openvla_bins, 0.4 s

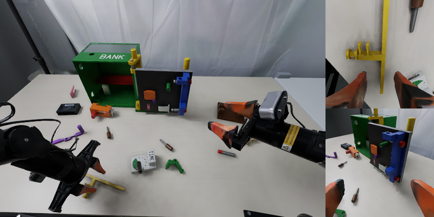R 163 18 397, -70 -30 65, 69 -48 53, 99. L -189 199 412, 31 62 72, 30 -78 54, 37. Camera 481, 0 -72 -70

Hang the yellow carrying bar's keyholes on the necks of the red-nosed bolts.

128 128 128 128 128 128 254 131 134 135 130 128 127 55
